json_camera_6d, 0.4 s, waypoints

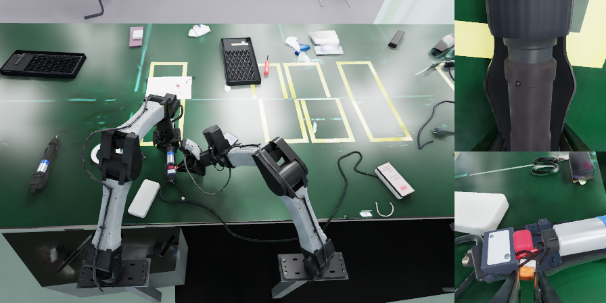R -173 60 998, -91 32 28, -3 -70 71, 13. L -226 -5 1064, -1 61 79, 99 -12 10, 36. Camera 903, 2 -57 -82
{"right": {"position": [-0.173, 0.060, 0.998], "rotation": [-0.421, -0.637, -0.646, -0.031, -0.702, 0.711], "gripper": 0.013}, "left": {"position": [-0.226, -0.005, 1.064], "rotation": [-0.156, -0.781, 0.604, 0.988, -0.120, 0.100], "gripper": 0.036}}

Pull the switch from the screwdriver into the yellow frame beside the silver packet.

{"right": {"position": [-0.144, 0.063, 0.994], "rotation": [-0.417, -0.638, -0.647, -0.033, -0.701, 0.712], "gripper": 0.000}, "left": {"position": [-0.228, -0.004, 1.066], "rotation": [-0.167, -0.780, 0.603, 0.986, -0.123, 0.113], "gripper": 0.020}}
